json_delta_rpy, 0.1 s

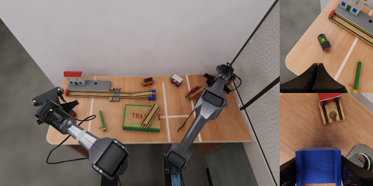R 413 -452 43, 15 -18 -97, -74 -67 1, 56. L 187 356 219, 39 26 -88, 54 -84 0, 1. Camera -130 13 921, 50 -1 -86, -2 -100 0

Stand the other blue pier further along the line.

{"right": {"position": {"x": -3.1, "y": 19.8, "z": 7.7}, "rotation": {"roll": -0.1, "pitch": -0.2, "yaw": -3.9}, "grip": 0.43}}
